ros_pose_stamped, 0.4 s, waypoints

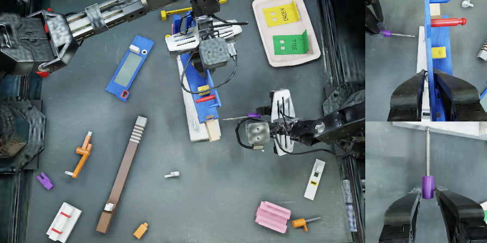R 15 -187 44, 38 43 -82, 88 9 46, 15. L 87 -52 174, -47 -11 -87, -24 97 1, 4. Camera -199 8 874, 24 0 -97, -4 -100 -1
right_pose: {position: {x: 0.0149, y: -0.1871, z: 0.0444}, orientation: {x: 0.603, y: 0.738, z: 0.303, w: 0.011}}
right_gripper: {position: 0.0153}
left_pose: {position: {x: 0.0872, y: -0.0518, z: 0.1741}, orientation: {x: 0.116, y: -0.961, z: 0.026, w: 0.249}}
left_gripper: {position: 0.0045}

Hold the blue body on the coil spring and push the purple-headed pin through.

right_pose: {position: {x: 0.0158, y: -0.1921, z: 0.0394}, orientation: {x: 0.595, y: 0.744, z: 0.303, w: 0.015}}
right_gripper: {position: 0.0000}
left_pose: {position: {x: 0.0899, y: -0.0614, z: 0.1541}, orientation: {x: 0.059, y: -0.965, z: 0.016, w: 0.255}}
left_gripper: {position: 0.0000}
